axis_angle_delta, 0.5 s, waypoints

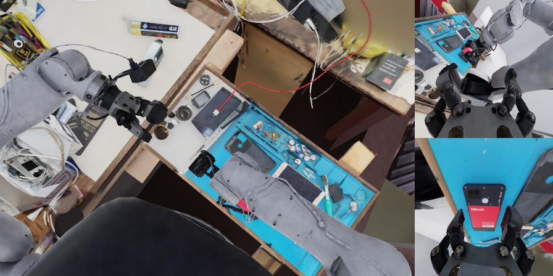R 319 -33 13, 5 -3 -100, 98 -20 5, 86. L 332 195 223, -4 -97 -23, -69 -15 71, 95. Camera 192 -13 1028, 21 11 -97, 47 -88 0

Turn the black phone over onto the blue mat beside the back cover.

right position: 0.2 -0.6 8.9; rotation: 0.38 -0.74 -0.56 0.7; gripper: 8.7
left position: 0.0 0.0 0.0; rotation: 0.52 -0.68 0.52 0.1; gripper: 9.6
